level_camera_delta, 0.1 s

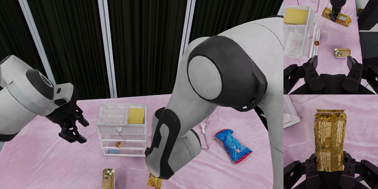R 69 832 450, 0 100 0, 93 0 -37, 48. L -208 601 456, 45 89 3, 7 0 -100, 62. Camera 940, -1 68 73, 100 1 0

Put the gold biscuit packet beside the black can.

R472511490500488500501 L500500500500500500501
